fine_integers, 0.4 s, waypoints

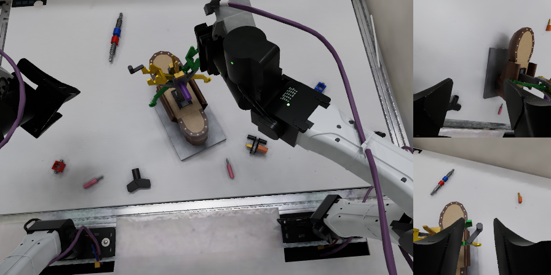R 355 -57 302, 93 30 -20, 30 -95 0, 39. L 277 259 224, 70 -12 -71, 43 -72 54, 71. Camera -30 -28 804, 33 -1 -94, -7 -100 -1
35500,-5718,30159,-22623,-3482,-18547,3942,27689,25859,22367,24349,9007,9331,7112

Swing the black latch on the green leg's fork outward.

36479,-5454,28883,-22838,-3438,-18508,2774,27700,25837,22357,24348,9010,9323,7150
